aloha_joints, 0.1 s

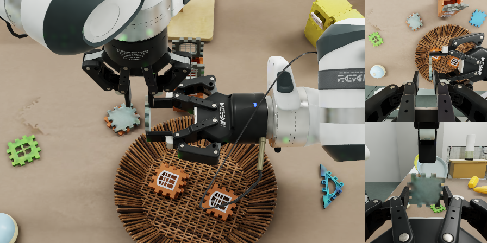R joints -6 6 31 -139 108 106 -148, 392 61 188, -5 100 -1, 100 5 0, 54. L joints -17 -10 -23 -115 -3 104 -38, 392 76 246, -1 3 -100, 2 -100 -3, 28. Camera -7 2 867, 50 2 -86, 4 -100 0
[-0.289, -0.176, -0.403, -2.010, -0.059, 1.807, -0.657, 0.32, -0.104, 0.105, 0.537, -2.430, 1.878, 1.847, -2.578, 0.61]

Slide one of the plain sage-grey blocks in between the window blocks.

[-0.290, -0.199, -0.402, -2.047, -0.087, 1.854, -0.672, 0.32, -0.096, 0.109, 0.529, -2.437, 1.885, 1.838, -2.593, 0.16]
